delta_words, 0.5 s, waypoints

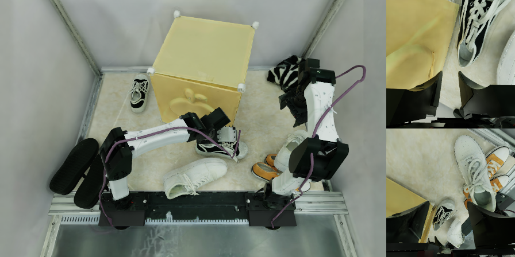R 374 720 463, 28 95 15, 38 4 -92, 85. L 33 798 427, 27 86 43, 0 45 -89, 32. Camera 945, -2 87 49, 100 2 0

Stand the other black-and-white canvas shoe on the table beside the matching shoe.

R right 1 tipaway 0 open 1 L right 3 down 11 near 5 tipnear 2 cw 2 tipleft 3 close 1
